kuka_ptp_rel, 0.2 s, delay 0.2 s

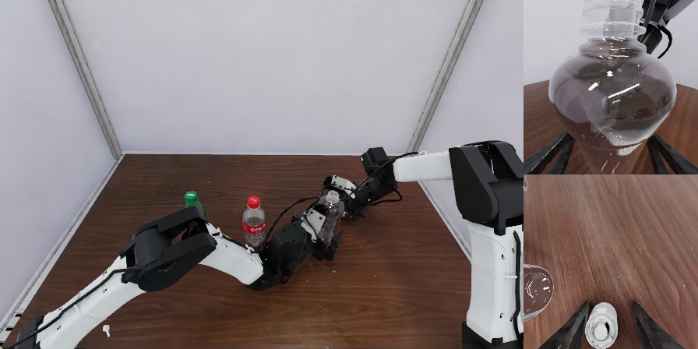R joints 11 122 80 -29 -31 -54, 431 -228 14, 19 55 -81, 95 -32 0, 56. L joints -65 149 92 50 -22 -2, 337 -169 56, 73 -68 -10, -68 -73 -1, 91. Camera -161 4 645, 77 0 -64, 1 -100 0

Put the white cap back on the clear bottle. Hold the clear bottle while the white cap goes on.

R: PTP_REL {A1 0.03, A2 -0.01, A3 0.07, A4 -0.09, A5 0.27, A6 0.01}
R: GRIP(55.6)
L: GRIP(91.2)
